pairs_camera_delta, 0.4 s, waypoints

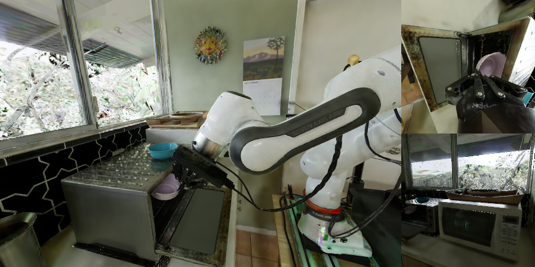R -66 182 494, -46 81 36, -84 -53 10, 3. Camera 476, -4 -97 -23

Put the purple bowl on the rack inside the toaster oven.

position x=-17 y=+10 z=-3 rotation rx=-0.6 ry=-1.3 rz=+1.2 grip=-3
